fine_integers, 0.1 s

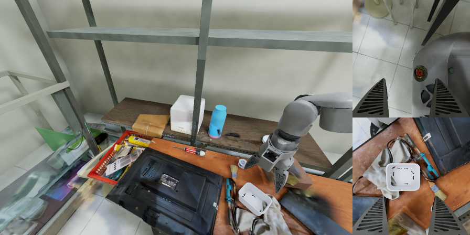R 373 -320 108, 0 0 -100, 79 61 0, 119. L 141 279 -213, 14 0 -99, 0 -100 0, 119. Base. Camera 49 26 657, 81 0 -59, 0 -100 0
37338,-31978,10806,-13898,-28163,56,11907,14063,27946,-21315,-31313,55,-2264,11907,0,0,0

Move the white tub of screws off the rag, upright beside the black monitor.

36889,-31750,10569,-13897,-28165,58,11907,14062,27947,-21316,-31303,59,-2248,11905,35,-5,1
